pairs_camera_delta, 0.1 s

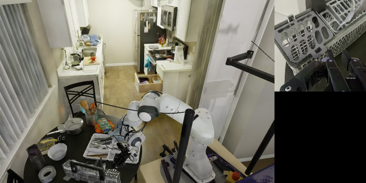R -185 595 1283, -68 73 -11, -57 -42 71, 21. Camera 1291, 0 -86 -51

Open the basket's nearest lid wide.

position x=+5 y=-30 z=-29 rotation rx=+0.2 ry=+0.0 rz=-0.8 grip=+1
